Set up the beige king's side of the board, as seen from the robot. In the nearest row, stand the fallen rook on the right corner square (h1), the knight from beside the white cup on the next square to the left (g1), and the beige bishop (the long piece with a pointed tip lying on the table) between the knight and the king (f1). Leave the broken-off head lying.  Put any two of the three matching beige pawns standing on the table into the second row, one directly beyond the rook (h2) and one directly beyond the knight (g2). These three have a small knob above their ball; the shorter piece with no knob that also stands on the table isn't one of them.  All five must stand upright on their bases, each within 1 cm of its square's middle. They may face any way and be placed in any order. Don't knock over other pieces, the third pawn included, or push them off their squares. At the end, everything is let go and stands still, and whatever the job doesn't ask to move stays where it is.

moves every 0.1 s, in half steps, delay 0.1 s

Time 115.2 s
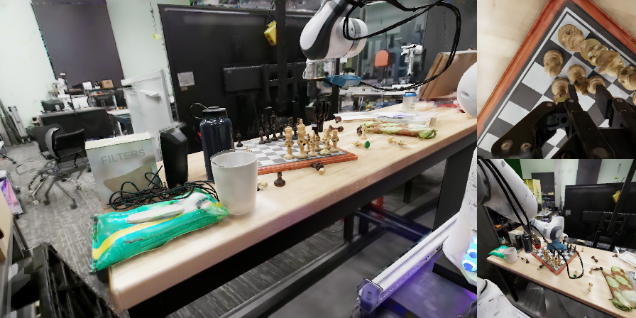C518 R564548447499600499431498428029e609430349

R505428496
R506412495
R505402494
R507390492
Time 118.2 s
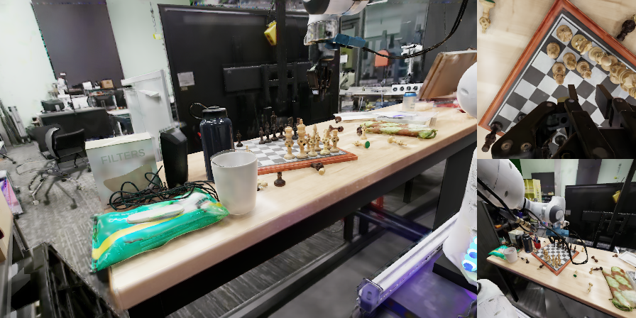C518 R565522446499600500431499428029e613430339

hold
hold
hold
hold
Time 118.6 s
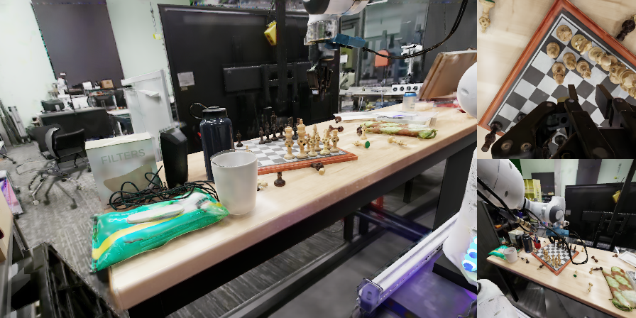C518 R565522446499600500431499428029e613430339

done
